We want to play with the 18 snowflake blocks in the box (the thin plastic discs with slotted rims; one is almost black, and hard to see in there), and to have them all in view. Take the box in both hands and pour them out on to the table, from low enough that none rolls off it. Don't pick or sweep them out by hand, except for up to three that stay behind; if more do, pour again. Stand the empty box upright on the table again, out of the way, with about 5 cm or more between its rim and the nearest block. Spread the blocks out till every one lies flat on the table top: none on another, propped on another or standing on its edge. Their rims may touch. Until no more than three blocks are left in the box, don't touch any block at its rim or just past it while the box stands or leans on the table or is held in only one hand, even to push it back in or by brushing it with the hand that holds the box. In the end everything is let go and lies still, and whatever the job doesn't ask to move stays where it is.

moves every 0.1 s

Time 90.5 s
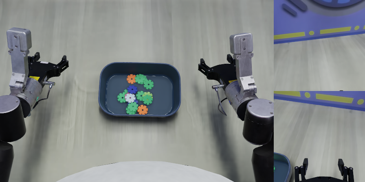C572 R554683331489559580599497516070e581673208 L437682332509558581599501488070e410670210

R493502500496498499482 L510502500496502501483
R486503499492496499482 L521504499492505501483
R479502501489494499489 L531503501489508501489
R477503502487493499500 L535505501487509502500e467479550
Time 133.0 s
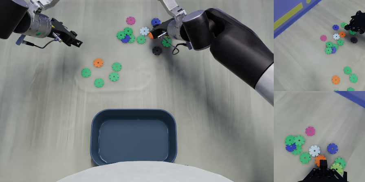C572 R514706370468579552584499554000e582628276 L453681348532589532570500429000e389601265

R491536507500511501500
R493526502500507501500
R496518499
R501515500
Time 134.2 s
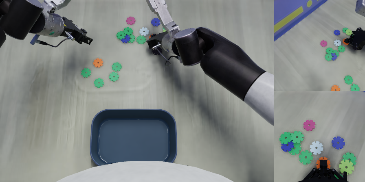C572 R513715366471579554588500547000e581635274 L461685353532588536573501432000e394603270

R504485494 L526516510501497498500
R506488509 L526516510502497498500
R509495519 L527518512503496497500
R509498520 L526518509502497497500
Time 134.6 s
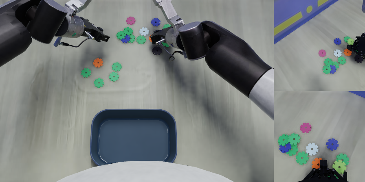C572 R515711369471579554588500547000e581634275 L471691358533585541576501436000e402609275

R507501518e490503503 L525519509502496498500
R508505518501500500500e488504503 L526520511503495497500
R506507515 L525520508502496497500
R505508507 L522522508502495497500e518525504
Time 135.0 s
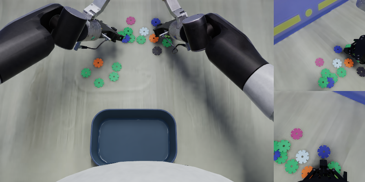C572 R518713376471578555588500547000e577634276 L481698363533582547581502441000e409616278

R503507502 L523525510504493496500e519529502
R503508499 L520525506503494496500
R505507497 L515527503504493496500
R507504495 L511530504506491495500
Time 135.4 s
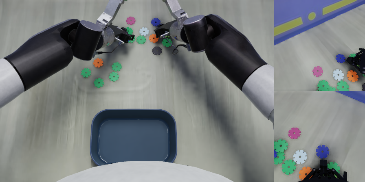C572 R519714376471578555588500547000e577635276 L488707367532575557587501450000e416626278

R510502494 L507528499502495497500
R512502494 L503518500
R512502495 L502507507
R512502495 L503504509
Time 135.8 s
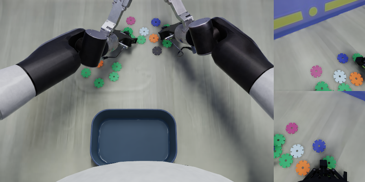C572 R522715374471578555588500547000e581634274 L490713369532574559588500452000e420631278

R510505495 L504502513
R508509496 L505501515
R509509495 L504505511
R512508493 L502508506
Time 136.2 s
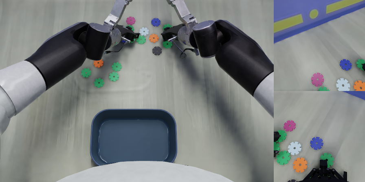C572 R525715373470577556588500547000e584635273 L492714373532574559588500452000e426631279

R517508490 L502507506
R520508488 L502505507
R521508488 L502505509
R520506489 L502505510
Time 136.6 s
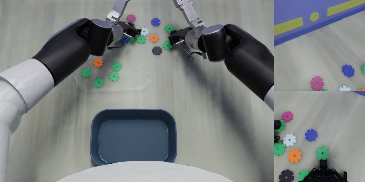C572 R530716370470577556588500547000e589634270 L493715378533574559588499452000e431631280

R516494491 L501495507
R512482493 L500485504
R505471493500494499500e517490492 L500485491499500501500
R501465490500487499500e517485493 L499490478498500502500e474501496
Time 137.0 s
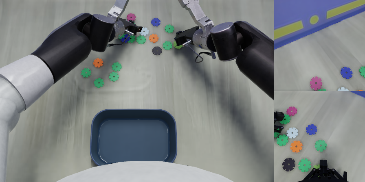C572 R533708365468579552585500553000e595631268 L494711376531576558588501452000e430630281

R501466486499489500500 L498500473497500502500e476506493
R503466485500492499500 L500505475496500500500
R502474486500493499500 L500507479497500500500
R502474485500494499500 L498506491
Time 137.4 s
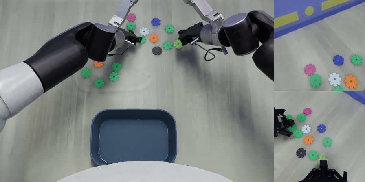C572 R533696359462580547577500563000e602624265 L493712367530578555588500452000e423631279

R501472481499495499500 L497509497
R500474484500496500500 L497508500
R500473485500496500500 L495506501
R501471481500495499500 L494503502
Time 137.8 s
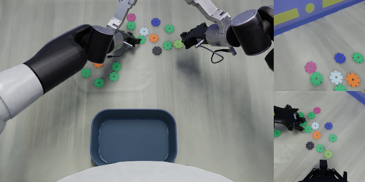C572 R533686351460581543573500569000e606620261 L492714367530578555588500453000e423632278

R500473485501496500500 L494502502
R501485493 L490501503
R501496498 L487501504
L485501505
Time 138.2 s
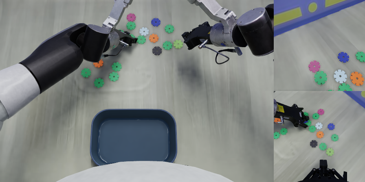C572 R533681349459581542571500570000e609617259 L489714368530578555588499452000e421632278

L485501504
L488505503
L492509503
L492509502
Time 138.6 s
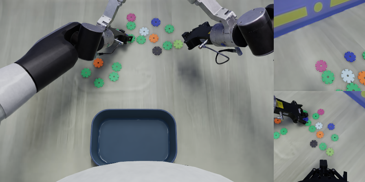C572 R533681349459581542571500570000e609617259 L486715371531577556588499453000e420632278

L490508500
L485508501
L481508502
L478508503
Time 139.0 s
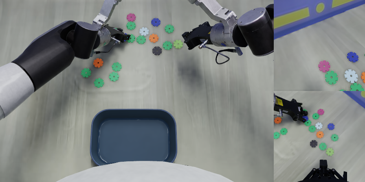C572 R533681349459581542571500570000e609617259 L483715372532577556588498452000e420631278

L478508502
L482503500
L486499499
L492497499
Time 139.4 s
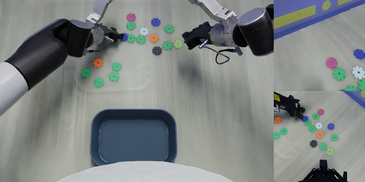C572 R533681349459581542571500570000e609617259 L478715372530578555588499453000e417630277

L496495500
L497493500
L497492501
Re500495502 L497492501
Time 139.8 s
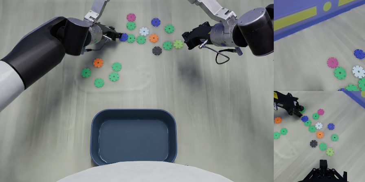C572 R533681348458581542571500570000e609617259 L477712372530578555588500452000e416629277

Re500495502 L499494501e498502498
R502499501 L499498501e499503498
hold
L499502499
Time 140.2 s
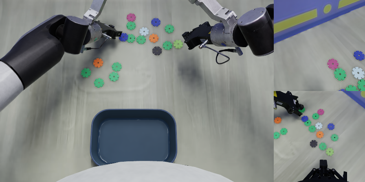C572 R533681349459581542571500570000e609616259 L477711373530578555588500453000e416630277

L514500498498500501500
L529499496497500501500
L533496497
L531501498499501501500
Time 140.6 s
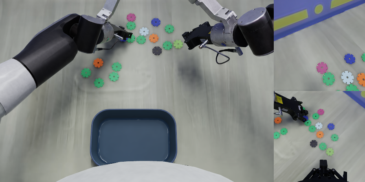C572 R533681349459581542571500570000e609616259 L486711371529580553588500453000e422630279

L532506498498500502500
L531506496
L514508496
L500510498
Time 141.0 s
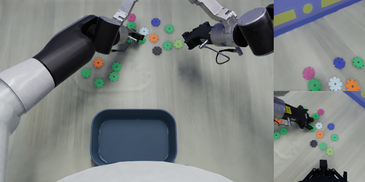C572 R533681349459581542571500570000e609616259 L495714370528581552588500452000e429632280

L493507496
L491503493
L487501492
L486501491
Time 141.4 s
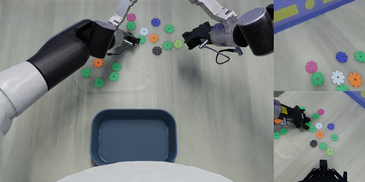C572 R533681349459581542571500570000e609616259 L491715368528581552588500452000e425633279

L490505493
L494508496e496508496
L494508494
L490510490
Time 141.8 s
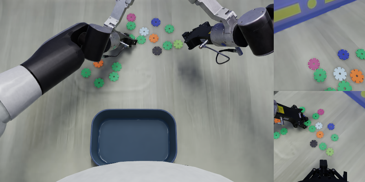C572 R533681349459581542571500570000e609616259 L489715367529580553588500452000e421634277

L486509488
L483509487
L481509486
L481509486
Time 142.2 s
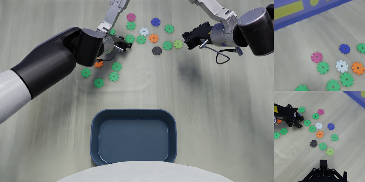C572 R533681349459581542571500570000e609616259 L485715363529580553588500452000e415634275

L485497488
L489485490
L486470492496507503500
L482458494495513504500
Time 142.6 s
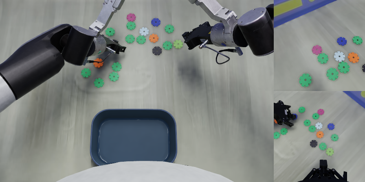C572 R533681349459581542571500570000e609616259 L479708358530584546584500446000e408629273

L470455495496512504500e473470496
L464458490497511503500e470472490
L460461488497508502500
L459462487498507503500
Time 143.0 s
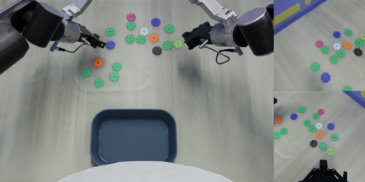C572 R533681349459581542571500570000e609616259 L465692353533587536575500434000e397617270

L458464486498507503500
L458464486498506502500
L474478493
L491492499
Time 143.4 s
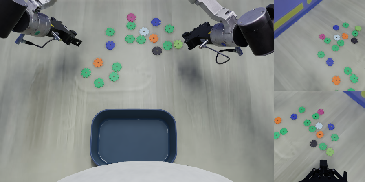C572 R533681349459581542571500570000e609616259 L453681349533589532570500429000e388608264

L500501498
hold
hold
hold
hold
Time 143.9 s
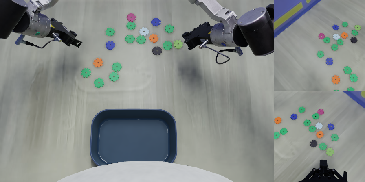C572 R533681349459581542571500570000e609616259 L452681348533589532570500429000e388608264

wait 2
R503495498500500500540 L497495498500500500540
R506490495500500500540 L494490495500500500540
R510484492500500500540 L489484493500500500540
R512479491500500500536 L487480491500500500536
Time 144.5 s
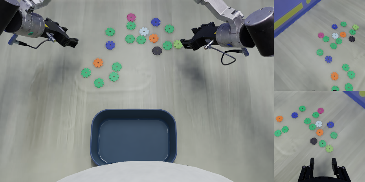C572 R536677346459581542571500570047e611614256 L450677346533589531570499429047e386606261

R514477491500500500523 L485479491500499500524
R513477491500500500511 L486479491500500500512e490483487
R513478491 L486478491e491482487
R513478491 L485478492
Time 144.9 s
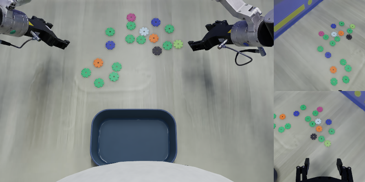C572 R541668342459581541571500570064e615611252 L444668342533589531570499428064e382601256

R508486495 L491487495
R503494499 L497496499
hold
hold
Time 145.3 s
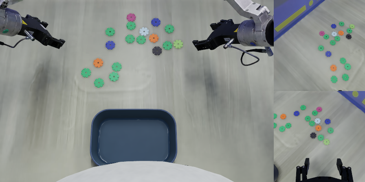C572 R543666341459581542571500570064e616610250 L443666341533589532570499429064e380600254

hold
hold
hold
hold
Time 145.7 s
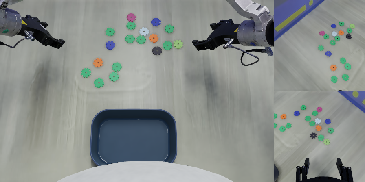C572 R543666341459581542571500570064e616610250 L442666341533589531570499429064e380600254

hold
hold
hold
hold
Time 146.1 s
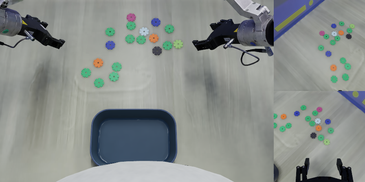C572 R543666341459581542571500570064e616610250 L442666341533589531570499429064e381600254

hold
hold
hold
hold
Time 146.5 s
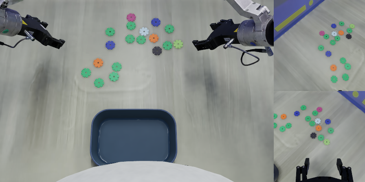C572 R543666341459581542571500570064e616610250 L443666341533589531570499429064e381600254

done
